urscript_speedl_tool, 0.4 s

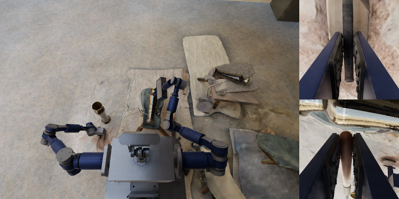R 25 1061 659, -38 90 23, 3 26 -97, 11. L -489 1446 443, 0 100 3, 100 0 -8, 9. Camera 1502, -1 87 50, 100 1 0

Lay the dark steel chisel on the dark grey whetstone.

speedl(in_tool([-0.023, -0.005, 0.002, 0.01, -0.03, 0.02]), a=5) # right
rq_move(255) # right
speedl(in_tool([-0.003, -0.002, 0.023, 0.00, 0.00, 0.00]), a=5) # left
rq_move(255) # left
